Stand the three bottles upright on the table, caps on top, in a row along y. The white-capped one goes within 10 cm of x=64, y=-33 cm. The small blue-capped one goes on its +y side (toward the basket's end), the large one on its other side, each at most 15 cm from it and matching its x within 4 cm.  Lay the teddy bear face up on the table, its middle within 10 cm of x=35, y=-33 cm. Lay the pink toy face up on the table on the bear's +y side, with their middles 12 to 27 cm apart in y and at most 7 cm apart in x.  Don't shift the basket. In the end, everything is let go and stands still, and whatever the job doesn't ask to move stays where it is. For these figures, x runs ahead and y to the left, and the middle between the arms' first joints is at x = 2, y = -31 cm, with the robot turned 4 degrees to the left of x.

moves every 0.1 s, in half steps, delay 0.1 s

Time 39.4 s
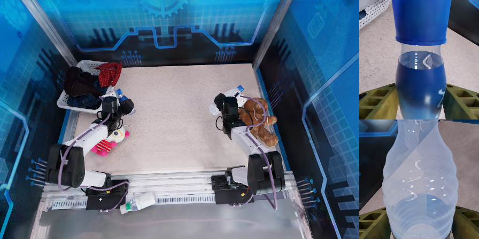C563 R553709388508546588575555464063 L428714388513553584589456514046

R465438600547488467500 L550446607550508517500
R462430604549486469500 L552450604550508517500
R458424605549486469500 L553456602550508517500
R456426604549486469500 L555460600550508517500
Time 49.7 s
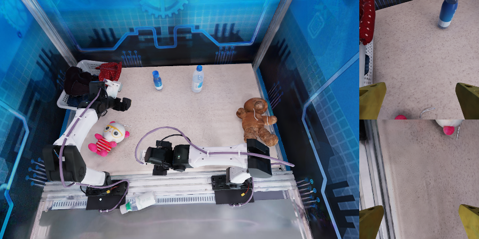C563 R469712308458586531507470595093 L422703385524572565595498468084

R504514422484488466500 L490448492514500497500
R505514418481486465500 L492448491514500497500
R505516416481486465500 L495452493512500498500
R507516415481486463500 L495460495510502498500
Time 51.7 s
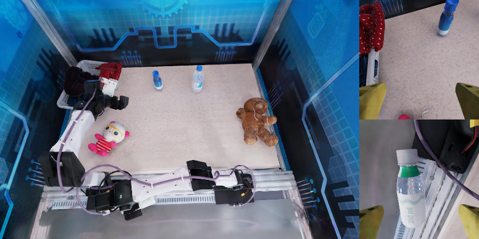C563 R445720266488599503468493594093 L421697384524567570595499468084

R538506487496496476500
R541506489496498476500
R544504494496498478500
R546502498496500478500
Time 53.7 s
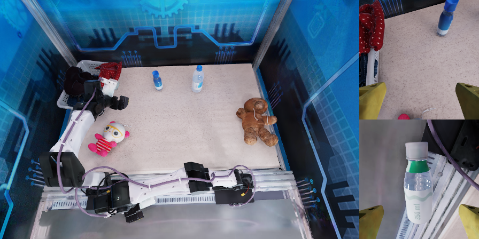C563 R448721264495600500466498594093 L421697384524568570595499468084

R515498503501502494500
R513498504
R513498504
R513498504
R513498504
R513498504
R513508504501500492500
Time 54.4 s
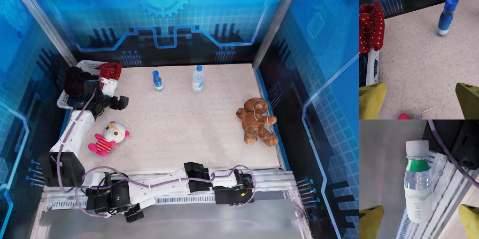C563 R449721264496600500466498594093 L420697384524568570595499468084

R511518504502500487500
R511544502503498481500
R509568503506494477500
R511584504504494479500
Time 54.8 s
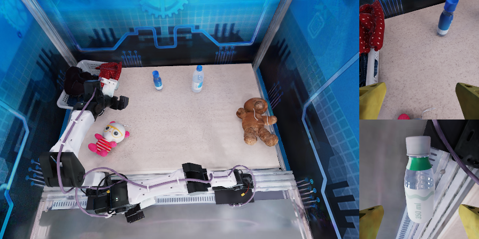C563 R449725264502600501465500594093 L420697384524568570595499468084

R513586504503496485500
R511572504501498494500
R502566502
R492546499
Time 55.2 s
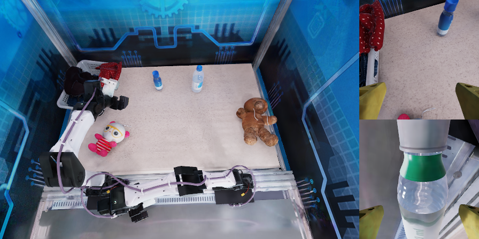C563 R453736265511599503464501593093 L420697384524568570595499468084

R487530498499498508500
R489518498499498506500
R494514501
R496510501501500504495
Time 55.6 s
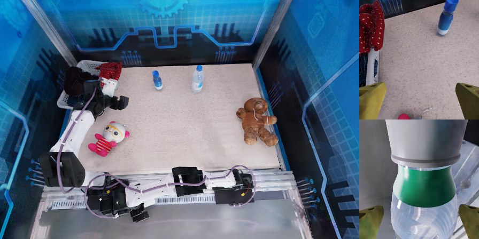C563 R452741264509600503464501593093 L420697384524568570595499468084

R498508502500500502495
R500508502500500502491
R498504502500500502491
R500504502500500502491
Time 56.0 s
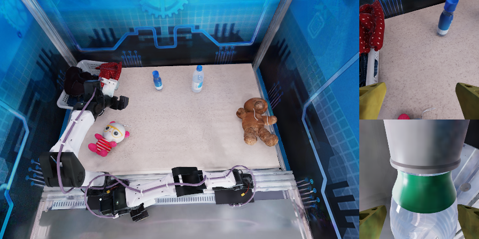C563 R452741264509600503464501593083 L420697384524568570595499468084

R500502502500500502491
R500502502500500502491
R500502502500500502491
R500502502500500502491
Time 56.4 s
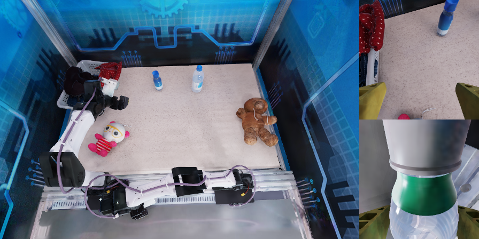C563 R452742264509600503464501593068 L420697384524568570595499468084

R500502502500500502491
R500500502500500502491
R500500502500500500491
R500498502500500500491
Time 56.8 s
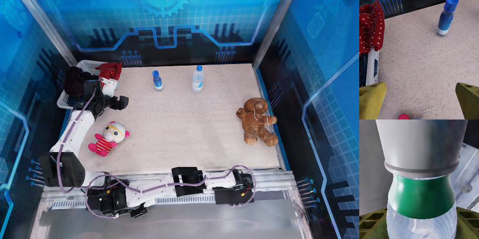C563 R452742264509600503464501593057 L420697384524568570595499468084

R500498502500500500491
R500498500500500502491
R500498500500500502495
R500498502500500502495
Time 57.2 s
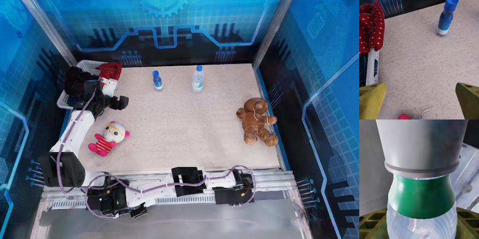C563 R452742264509600503464501593055 L420697384524568570595499468084

R500492502500500502495
R500486502500500502506
R498464500
R496440501
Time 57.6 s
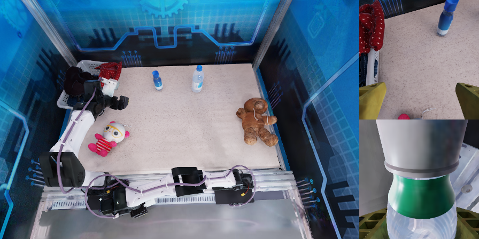C563 R452742264509600503464501593055 L420697384524568570595499468084

R497408505501500506500
R500392512502502510500
R513418514
R514434512
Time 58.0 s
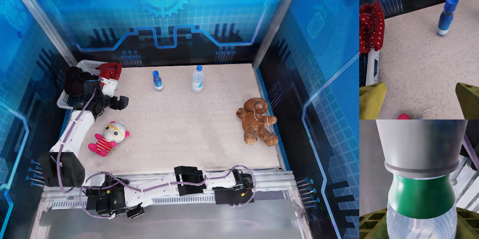C563 R450733264506600502464500593055 L420697384524568570595499468084

R508446511
R504452509501502506500
R501454508501502506500
R499454508501502508500
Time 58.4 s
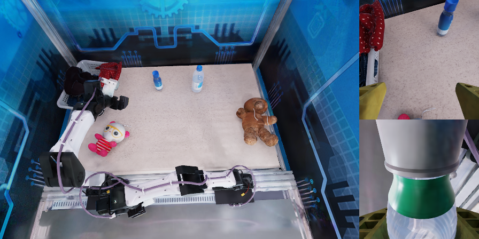C563 R451732264508600502464501593055 L420697384524568570595499468084

R499454508501502508500
R499458508501502508500
R499458508501502508500
R499458508501502508500
R499458508501502508500
R499458508501502508500
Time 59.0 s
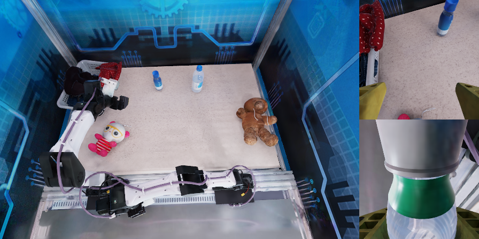C563 R451732264508600502464501593055 L420697384524568570595499468084

R499460508499502508500
R497470507501502506500
R497484507
R499498506
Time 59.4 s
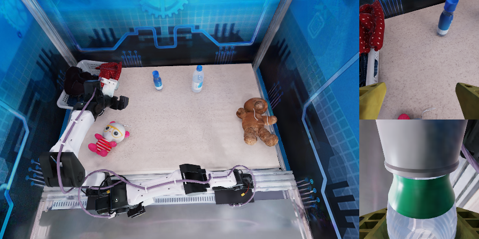C563 R451726264504600502464500593055 L420697384524568570595499468084

R501504506
R499506506
R499506506
R499506506
R499506506
R499506506
R499506506
R499506506
R499506506
R504504513504502501500
R510500523507504505500
R524498542512508512500
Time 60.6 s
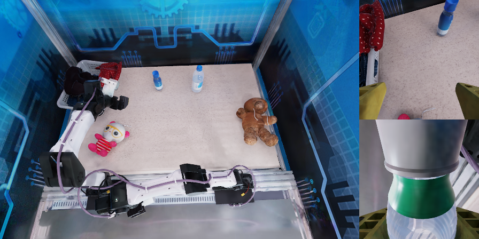C563 R453726265505600502464500593055 L420697384524568570595499468084

R529492558516512521500
R523486573518516529500
R511486581519520535500
R500492587519522537500
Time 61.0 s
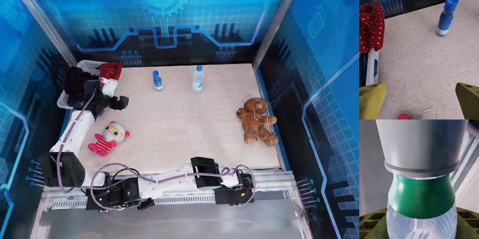C563 R461724273501600508468492595055 L420697384524568570595499468084

R496498590521522537500
R494500591521522535500
R492498591521522535500
R491496593519524535500
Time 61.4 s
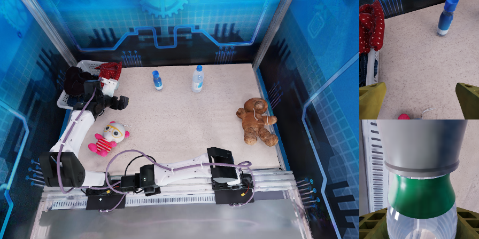C563 R467723289489598518482480596055 L420697384524568570595499468084

R489494596519524535500
R489494596519524535500
R489494596521522535500
R489494596520522533500
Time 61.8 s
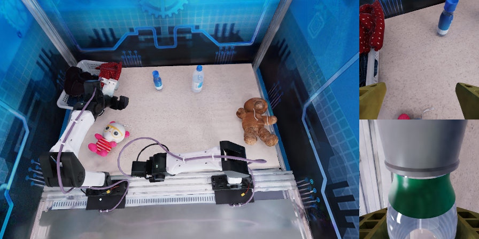C563 R470722303480594527498472596055 L420697384524568570595499468084

R487492598520522533500
R485490598520520533500
R488488600522520533500
R488486600522520533500
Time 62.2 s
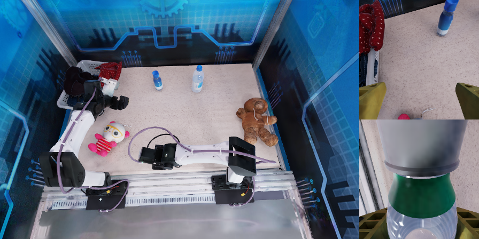C563 R472722317473589536514467593055 L420697384524568570595499468084

R488486600522520533500
R488484600522520533500
R488484602523520535500
R488480602525520534500
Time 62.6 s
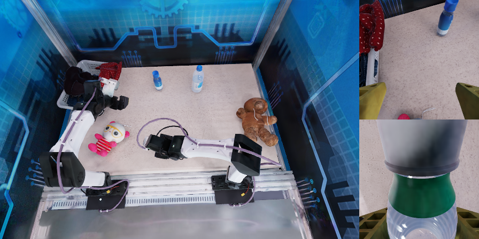C563 R474721332469584545529464589055 L420697384524568570595499468084

R488478602525520534500
R488476602525520534500
R488474604525520536500
R491474605527520536500
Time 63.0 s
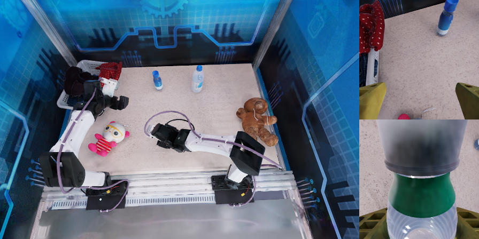C563 R476721346466577554544462582055 L420697384524568570595499468084

R490476603526520534500
R490478603525520534500
R492482603525520534500
R494494603522520533500
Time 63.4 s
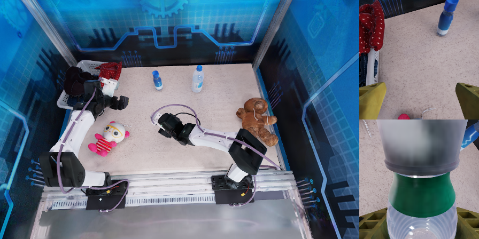C563 R478716361463566565559462572056 L420697384524568570595499468084

R496502600522518531500
R494500601522518531500
R494496601522518533500
R494492601523518535500
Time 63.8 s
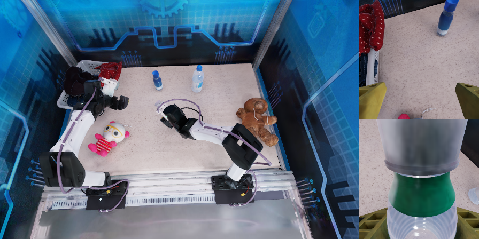C563 R481717374465559573569463562056 L420697384524568570595499468084

R492486601523518536500
R490480603523516538500
R487470608526516542500
R485464610528516544500
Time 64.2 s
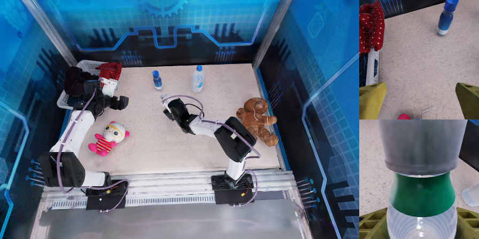C563 R486719389469551581580468551056 L420697384524568570595499468084

R487464610530518543500
R489468608530516541500
R493472605530516541500
R499474606530518539500
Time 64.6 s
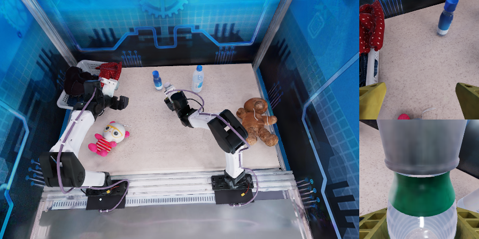C563 R487718403472541587588474540056 L420697384524568570595499468084

R501476604530518539500
R502480603530518539500
R506486603530518539500
R510494600529518537500
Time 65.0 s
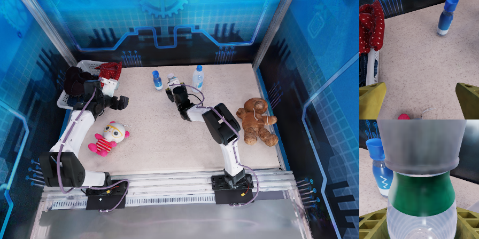C563 R489718420477529593595485529056 L420697384524568570595499468084

R511500596528518533500
R506498568523512526500
R506506556522510522500
R504512546520508521500
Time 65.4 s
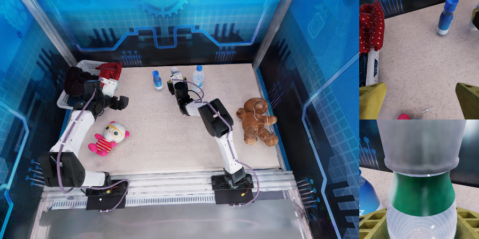C563 R490720431480522596597492522056 L420697384524568570595499468084

R502518546520508519500
R504518534517508515500
R504520520515506514500
R502516512514504512500
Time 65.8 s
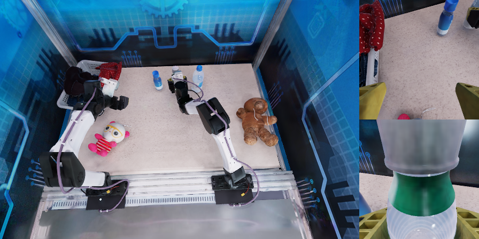C563 R491724435482520596598495520056 L420697384524568570595499468084

R500516510516504511500
R500520510514504510500
R502522510514504510500
R502520510514504510500
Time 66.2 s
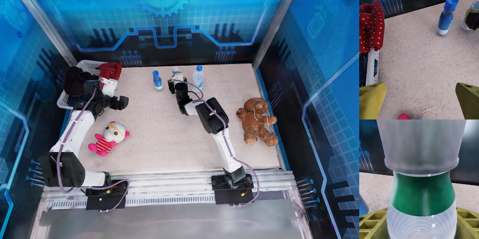C563 R490727435482519596598496519056 L420697384524568570595499468084

R502516510514504510500
R502514510514504510500
R501510508514504510500
R501506508514504510500
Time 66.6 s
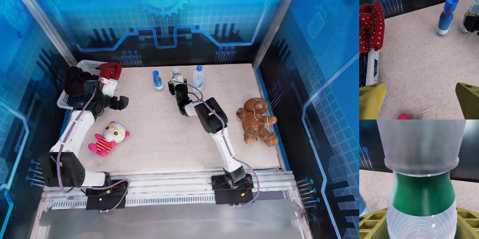C563 R490729436482519596598496519056 L420697384524568570595499468084

R502502510514504510500
R501504508514504510500
R501504508514504508500
R501504508514504508500
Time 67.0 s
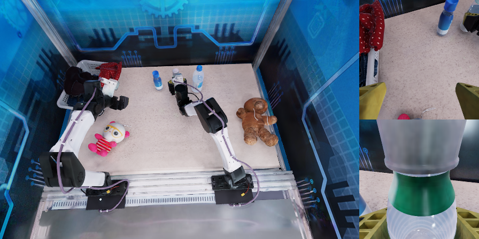C563 R490728436482518597598496519056 L420697384524568570595499468084

R501506508512504508500
R501506508512504508500
R501506508512504508500
R501506508512504508500
R501506508512504508500
R501504506512502508500
R501496504509502506500
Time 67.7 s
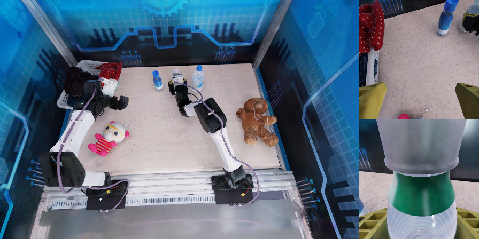C563 R490730437483515597598498518056 L420697384524568570595499468084

R500496502507500505500
hold
R500496500
R500496500
